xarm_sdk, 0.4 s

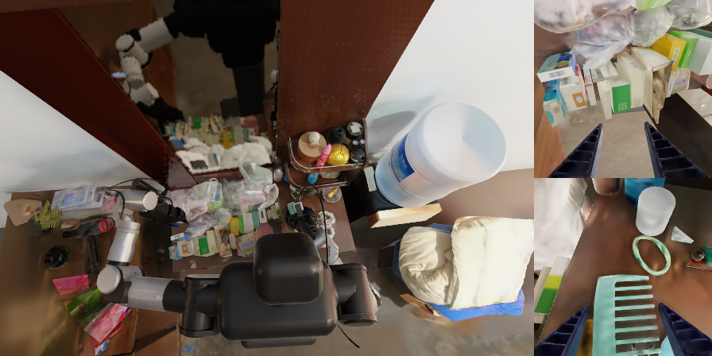R 342 -130 11, 68 20 -70, 30 -95 2, 73. L 274 382 172, -12 -28 -95, 17 -95 26, 46. Camera 73 16 1331, 32 -1 -95, -6 -100 -1
right.set_servo_cartesian([342.2, -129.9, 11.4, 178.3, -45.2, 18.6])
right.set_gripper_position(600)
left.set_servo_cartesian([273.7, 381.7, 171.8, 164.7, 9.4, 7.6])
left.set_gripper_position(376)

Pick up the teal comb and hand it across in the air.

right.set_servo_cartesian([343.6, -129.1, 11.4, 178.4, -45.4, 18.5])
right.set_gripper_position(604)
left.set_servo_cartesian([273.8, 381.8, 171.9, 164.7, 9.5, 7.6])
left.set_gripper_position(367)
